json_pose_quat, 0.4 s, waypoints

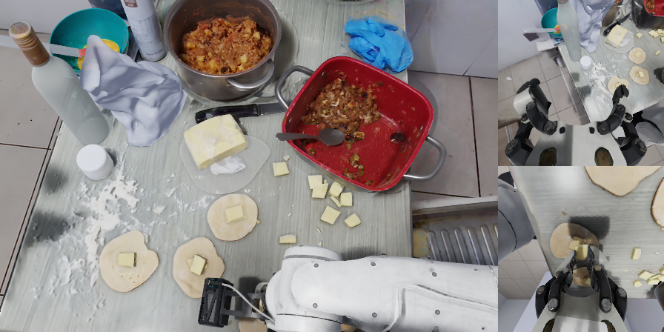R 259 -18 44, 0 18 -98, 100 0 0, 21. L 355 440 260, 75 -31 -58, -40 -92 -3, 120. Camera 189 8 815, 39 5 -92, 12 -99 0
{"right": {"position": [0.259, -0.018, 0.044], "rotation": [0.065, -0.705, -0.703, -0.063], "gripper": 0.021}, "left": {"position": [0.355, 0.440, 0.260], "rotation": [0.079, 0.868, -0.190, 0.452], "gripper": 0.120}}

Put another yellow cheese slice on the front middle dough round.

{"right": {"position": [0.248, -0.015, 0.025], "rotation": [0.064, -0.702, -0.707, -0.062], "gripper": 0.013}}
